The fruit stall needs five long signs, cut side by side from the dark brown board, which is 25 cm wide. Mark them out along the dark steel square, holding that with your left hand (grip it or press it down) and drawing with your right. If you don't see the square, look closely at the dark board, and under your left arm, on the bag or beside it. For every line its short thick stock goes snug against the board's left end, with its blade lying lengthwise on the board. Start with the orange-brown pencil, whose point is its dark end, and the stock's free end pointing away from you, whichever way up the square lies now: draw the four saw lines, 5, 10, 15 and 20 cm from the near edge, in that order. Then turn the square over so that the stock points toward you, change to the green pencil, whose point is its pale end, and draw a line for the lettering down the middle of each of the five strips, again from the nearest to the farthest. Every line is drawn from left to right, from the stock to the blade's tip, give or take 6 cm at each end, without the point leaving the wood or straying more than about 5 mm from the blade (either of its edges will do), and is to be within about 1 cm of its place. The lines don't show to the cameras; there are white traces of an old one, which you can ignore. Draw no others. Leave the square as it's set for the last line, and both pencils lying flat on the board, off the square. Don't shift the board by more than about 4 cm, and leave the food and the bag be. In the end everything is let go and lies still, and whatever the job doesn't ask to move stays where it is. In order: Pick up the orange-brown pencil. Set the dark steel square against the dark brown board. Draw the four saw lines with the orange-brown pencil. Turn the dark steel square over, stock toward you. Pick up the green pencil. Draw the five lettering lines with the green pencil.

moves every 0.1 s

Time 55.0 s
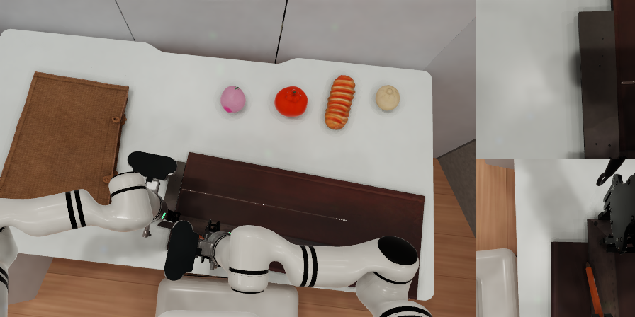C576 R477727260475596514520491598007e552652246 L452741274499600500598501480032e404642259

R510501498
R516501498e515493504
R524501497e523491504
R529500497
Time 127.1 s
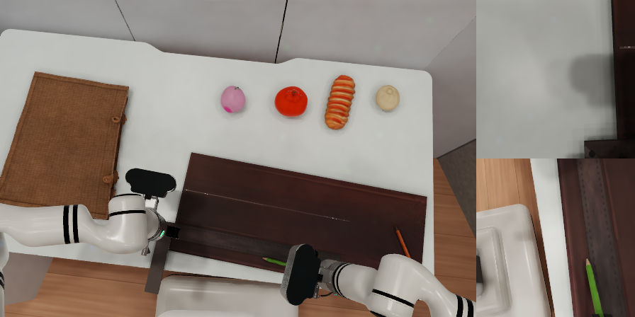C576 R527727244474596507528500596007e599636218 L452741265500600500598500481032e403641258

R537500494
R537500494
R538500495
R538500494
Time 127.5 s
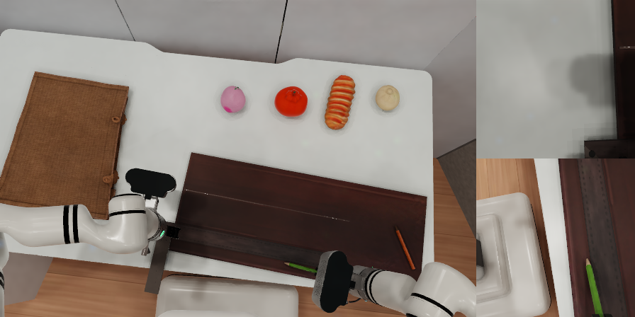C576 R542727241473596507528500596006e606624209 L452741265500600500598500481032e403641258

R538500494
R538501494
R538500494
R538500494e504477485
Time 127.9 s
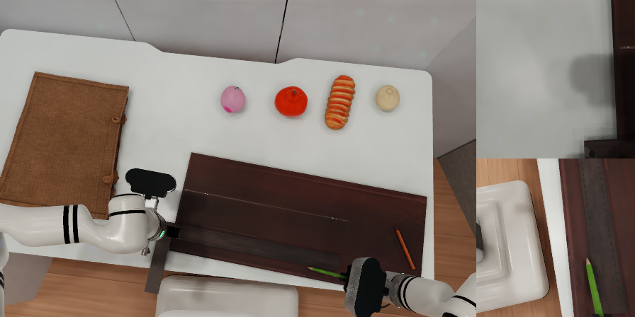C576 R556727239473596507527500596006e609613203 L452741265500600500598500481032e403641258

R537500494e502479486
R531498494
R526495495
R516492501501501499494
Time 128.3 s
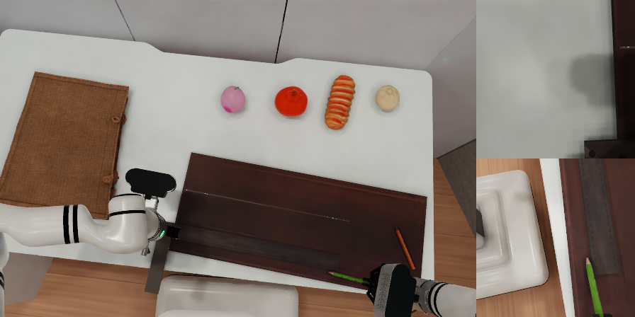C576 R567726236474596507528500596007e609606199 L452741265500600500598500481032e403641258

R508490506502501499494
R501492515504498499494 L499499500
R499496519505496499494 L498498500
R498498524507495499494 L499498504
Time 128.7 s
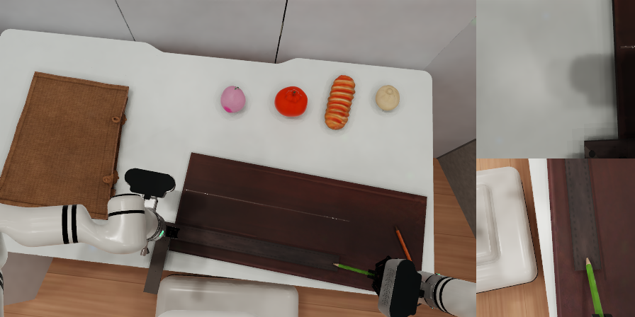C576 R568724241476596511526496596007e609604200 L452741265499600500598501481032e402641258

R498499524507496499494 L499497508
R498499519505497499494 L502498519
R498499514503498500494 L504499527
R498499507 L507500528
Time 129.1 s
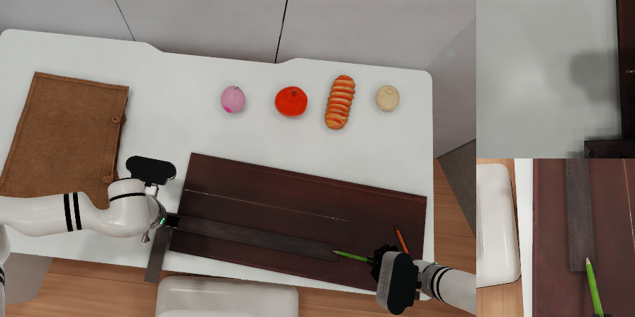C576 R568724248476596517522489597007e609606201 L452741272499600500598501481032e404639260

R498499503 L507500524
R498499501 L507501515
R498499501 L506502508
R498500501 L505502501
